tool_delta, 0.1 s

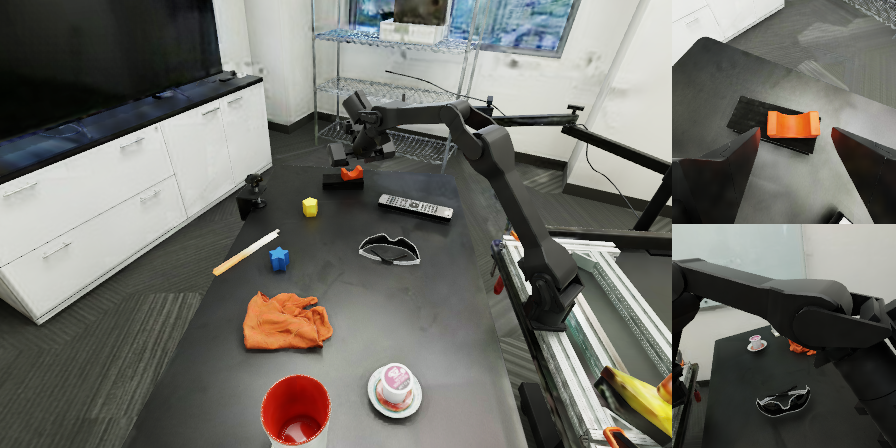R 56 487 934, -20 78 60, 95 0 32, 65. Camera 581, 0 61 79, 100 0 0

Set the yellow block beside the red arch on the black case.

R490481498507501492501
